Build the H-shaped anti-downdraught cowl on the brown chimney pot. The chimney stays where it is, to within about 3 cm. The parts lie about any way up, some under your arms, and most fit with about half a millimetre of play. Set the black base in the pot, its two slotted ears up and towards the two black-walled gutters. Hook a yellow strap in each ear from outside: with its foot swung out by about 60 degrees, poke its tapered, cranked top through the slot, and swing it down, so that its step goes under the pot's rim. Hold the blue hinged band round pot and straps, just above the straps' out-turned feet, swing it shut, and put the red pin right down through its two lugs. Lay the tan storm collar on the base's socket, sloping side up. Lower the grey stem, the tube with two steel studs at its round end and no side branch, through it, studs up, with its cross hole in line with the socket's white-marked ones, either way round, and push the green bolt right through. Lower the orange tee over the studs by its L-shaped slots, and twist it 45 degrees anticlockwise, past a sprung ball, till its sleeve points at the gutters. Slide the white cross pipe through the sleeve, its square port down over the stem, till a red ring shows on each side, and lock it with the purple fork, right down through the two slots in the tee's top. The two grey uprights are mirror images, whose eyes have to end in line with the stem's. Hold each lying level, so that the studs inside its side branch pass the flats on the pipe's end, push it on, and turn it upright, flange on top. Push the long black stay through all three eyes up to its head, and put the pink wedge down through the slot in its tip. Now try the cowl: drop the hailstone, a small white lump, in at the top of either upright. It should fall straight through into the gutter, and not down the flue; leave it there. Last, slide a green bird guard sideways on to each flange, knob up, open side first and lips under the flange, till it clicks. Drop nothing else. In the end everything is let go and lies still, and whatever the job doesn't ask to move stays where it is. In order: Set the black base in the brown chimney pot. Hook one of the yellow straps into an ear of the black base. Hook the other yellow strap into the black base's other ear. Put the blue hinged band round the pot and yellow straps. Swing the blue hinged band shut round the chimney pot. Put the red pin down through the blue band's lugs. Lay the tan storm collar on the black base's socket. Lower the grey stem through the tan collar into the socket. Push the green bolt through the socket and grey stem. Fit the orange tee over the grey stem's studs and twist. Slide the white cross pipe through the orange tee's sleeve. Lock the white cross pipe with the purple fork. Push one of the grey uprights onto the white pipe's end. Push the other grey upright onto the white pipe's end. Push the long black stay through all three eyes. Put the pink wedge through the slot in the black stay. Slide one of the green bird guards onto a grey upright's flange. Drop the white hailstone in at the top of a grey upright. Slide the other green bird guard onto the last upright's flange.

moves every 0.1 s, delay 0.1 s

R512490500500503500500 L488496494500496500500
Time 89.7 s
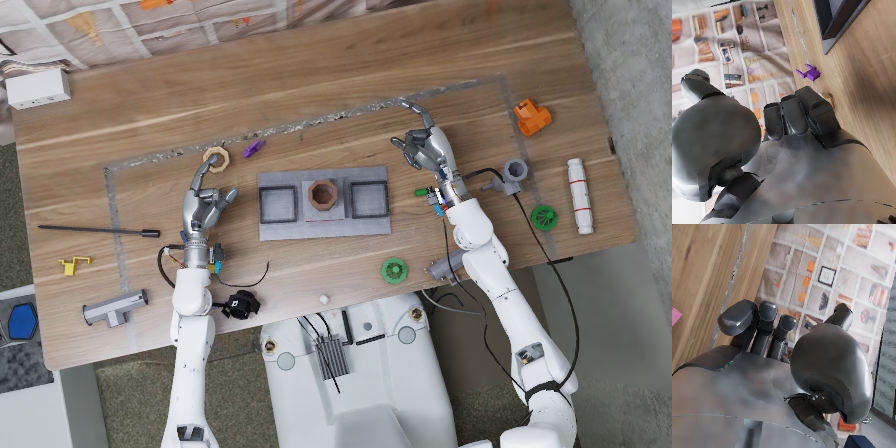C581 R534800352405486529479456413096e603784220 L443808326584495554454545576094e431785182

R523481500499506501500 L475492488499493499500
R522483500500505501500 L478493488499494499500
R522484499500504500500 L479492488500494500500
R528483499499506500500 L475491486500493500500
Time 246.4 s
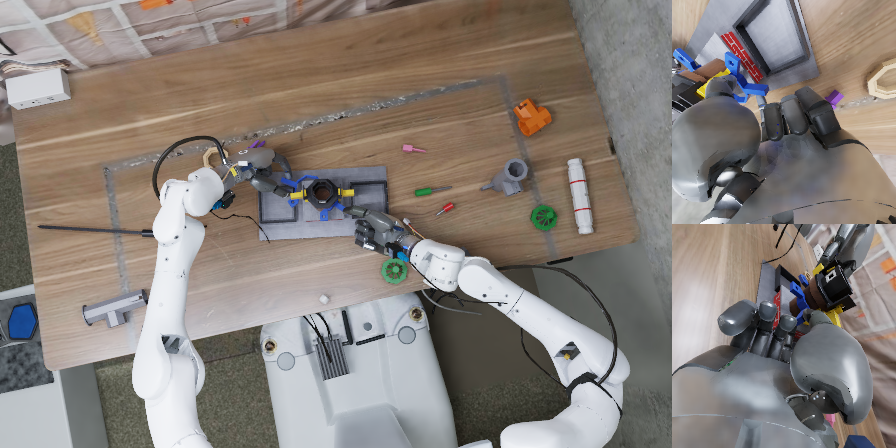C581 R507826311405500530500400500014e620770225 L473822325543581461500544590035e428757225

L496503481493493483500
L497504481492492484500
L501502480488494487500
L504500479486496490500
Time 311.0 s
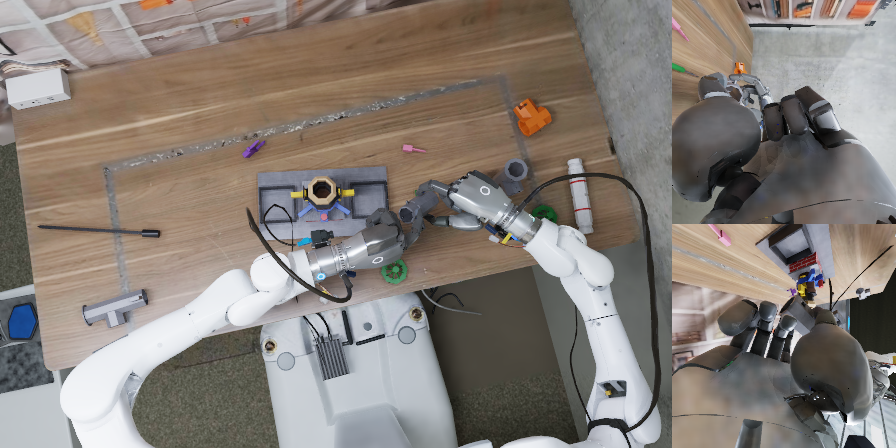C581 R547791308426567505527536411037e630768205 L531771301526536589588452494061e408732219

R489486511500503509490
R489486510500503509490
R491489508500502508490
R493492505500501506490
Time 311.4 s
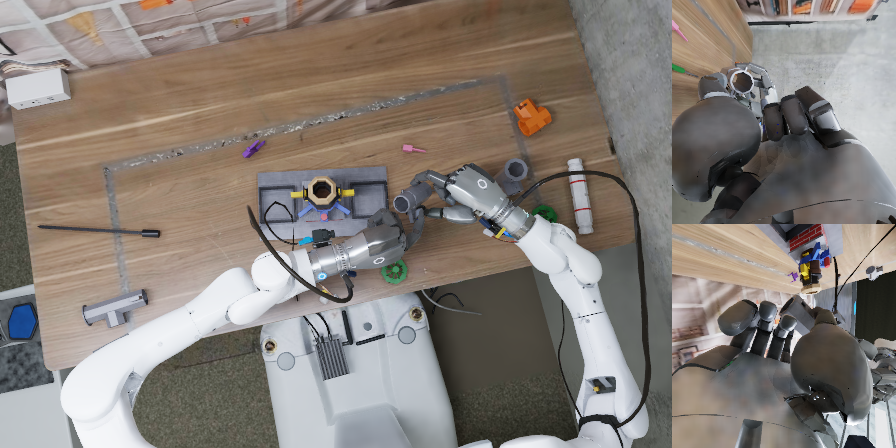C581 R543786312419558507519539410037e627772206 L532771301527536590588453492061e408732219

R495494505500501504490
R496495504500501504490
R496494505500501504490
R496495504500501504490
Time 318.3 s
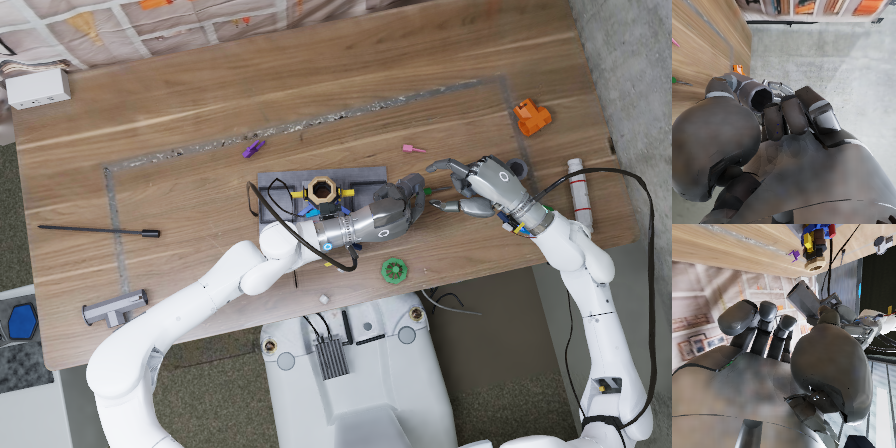C581 R550775314414550509514540409054e629770206 L535775313530536589587451491037e416734227

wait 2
L491502502498501505490
L481504504496501509490
R497495487501500500500 L469504508494500513490
R492488474501499499500 L464506508493499515490
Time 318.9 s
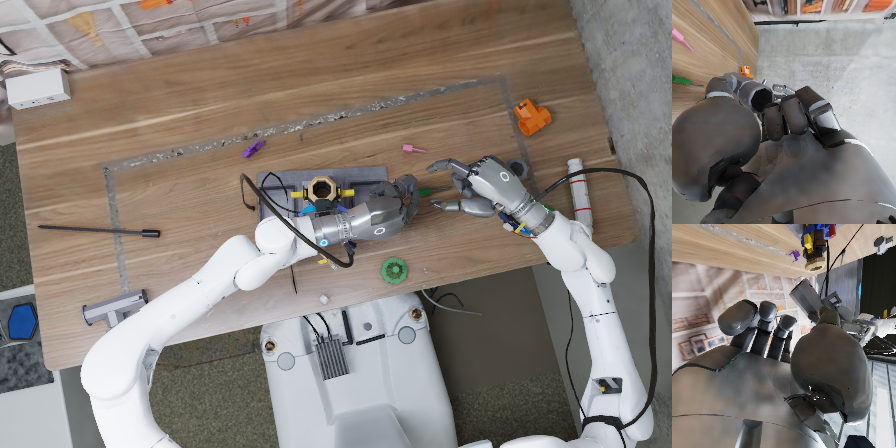C581 R550775313414550509513540409054e629770205 L531777314528542586590458492037e415730227

R493490477 L475502506496499510490
R492491477501499498500 L478502505496499507490
R490490473502499498500 L476506503493499508490
R486487466503498498500 L471505506492499510490
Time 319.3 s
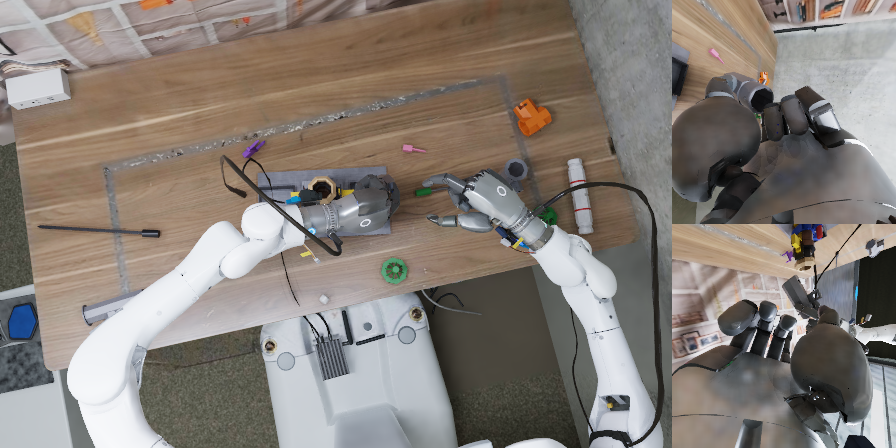C581 R547771304415552509515541410054e632768197 L521778315521552583595470495037e414722228

R484491467503498498500 L472504507492499510490
R480494467503498497500 L472505507492499509490
R479496468503497498500 L472505507492498508490
R476500471504497499500 L471505507491498508490
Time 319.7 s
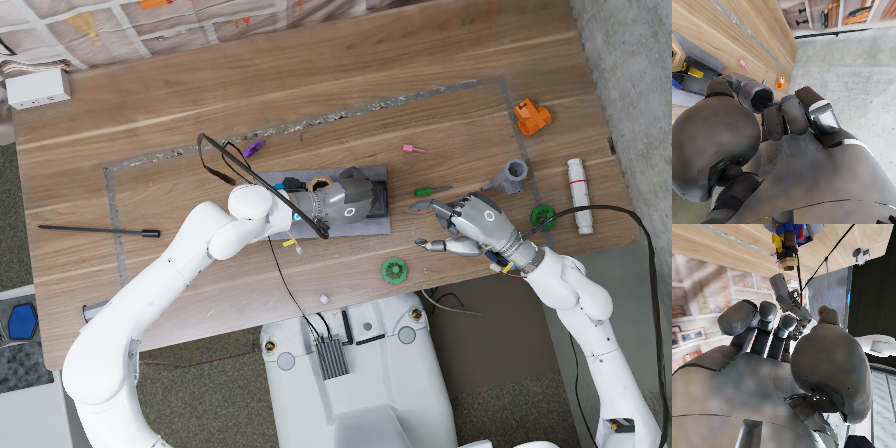C581 R540768292417555509520544413054e633767188 L511780317512563576598483498037e416715230

R474506475504497498500 L471505506490498507490
R472508475504496499500 L471505506490498507490
R470510477505496500500 L473507506491498506490
R469513480505496500500 L476507505492498505490
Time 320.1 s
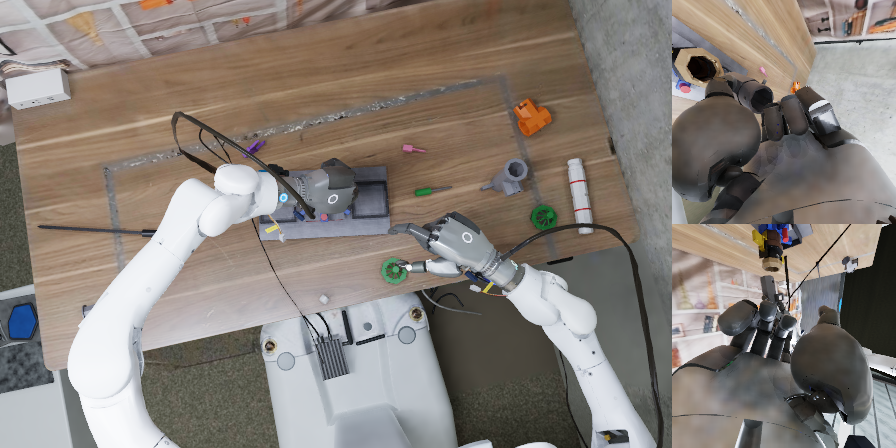C581 R530771282418557509525549417054e631770184 L500782319505574567600492502037e420710233

R469512481505495500500 L476508505492498504490
R469515487506495501500 L484511504495498503490
R469519492506495502500 L492514503
R471522496505496502500 L498516499
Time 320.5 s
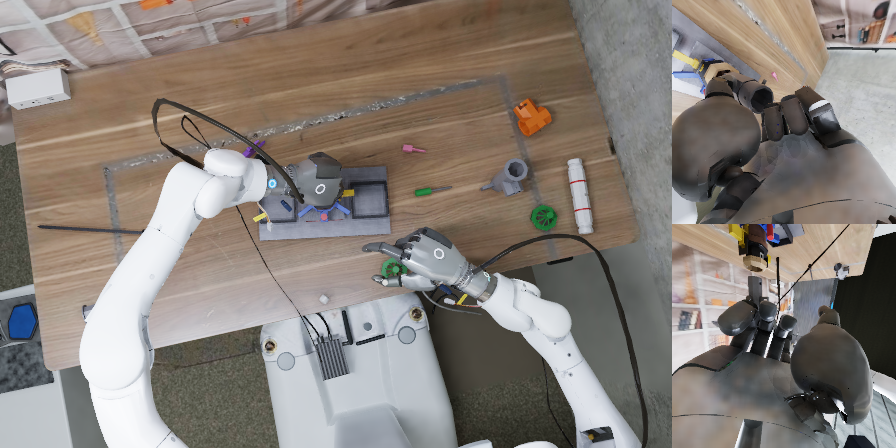C581 R519778276418557509531556423054e627774185 L493785321500579561600497504037e424708236

R473522501504496502500 L499511498
R477521504503497502500 L499505498
R482518506503498501500 L500502499
R485513504502498501500 L500502499
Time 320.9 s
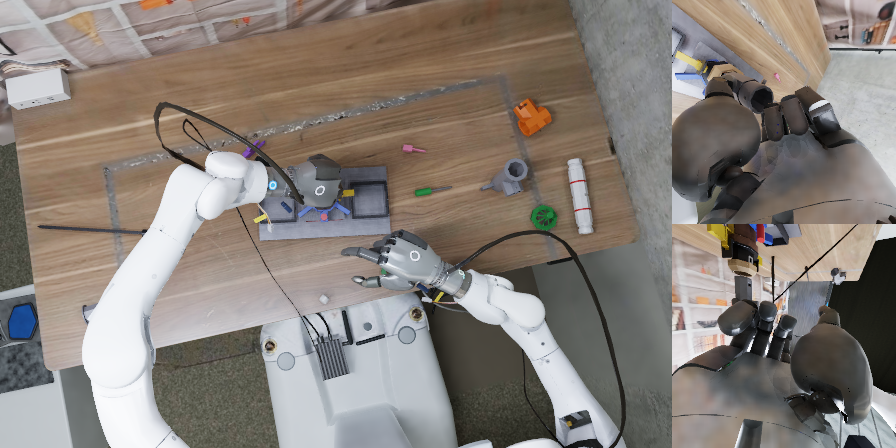C581 R509787276417556508534561428054e620780190 L493788321500579561600497504037e424710236

R489508503502498501500 L499502499
R491507503 L499502499
R492507503501499501500 L499502499
R493506503 L500502499
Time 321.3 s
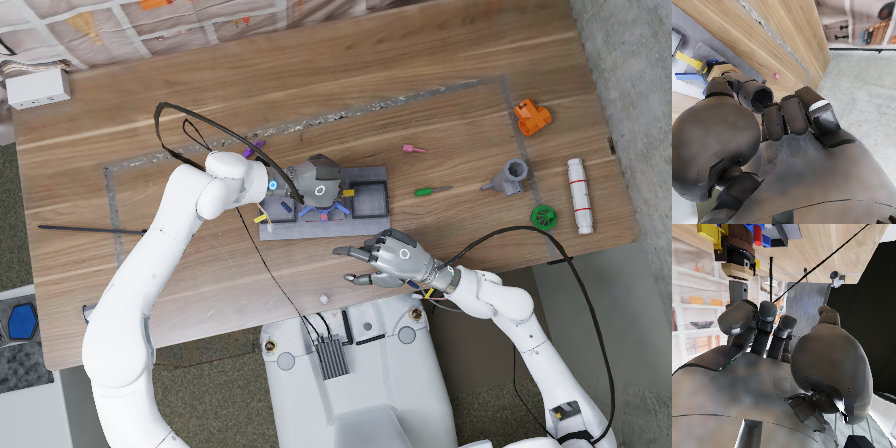C581 R506792278417555508535562430054e617783194 L493788321499579561600497504037e424710236

R494504503501499501500 L500502499
R495504503
R495504502
R494505502501499501500
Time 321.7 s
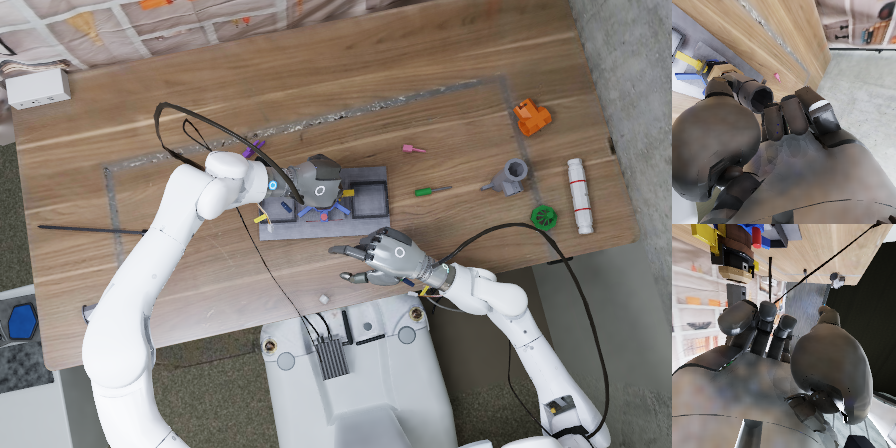C581 R504794279417555508535563431054e615784196 L493788321499579561600497504037e424710236

R496502501
R498500501
R499498501
hold
